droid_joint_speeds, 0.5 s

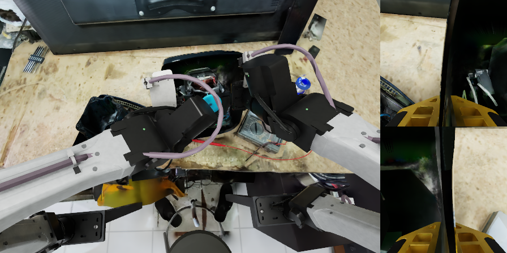R joints 30 74 48 -21 17 19, 330 -189 154, 70 6 -71, 7 -100 -2, 6. L joints -62 103 74 -31 -47 -55, 305 11 160, 82 5 -58, 10 -99 6, 6. Camera 75 -26 611, 32 -4 -95, -8 -100 1

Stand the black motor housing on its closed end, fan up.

[-0.17, 0.66, 0.90, -0.83, -0.29, -0.02, 1.00, 0.35, 0.29, 0.65, -0.61, 0.67, 0.09, 1.00]
